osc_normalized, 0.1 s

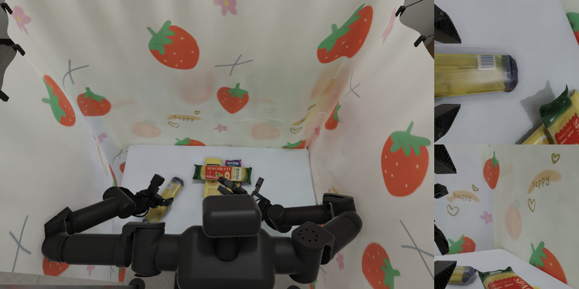R 350 46 178, 50 86 -1, 0 -1 -100, 108. L 313 299 59, 43 -25 -87, -51 -86 0, 84. Camera -83 27 1333, 48 1 -88, 4 -100 1

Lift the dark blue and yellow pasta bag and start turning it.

[-0.003, 0.011, 0.000, 0.000, 0.000, 0.000, -0.99, -0.004, 0.008, -0.003, 0.000, 0.000, 0.000, -0.54]
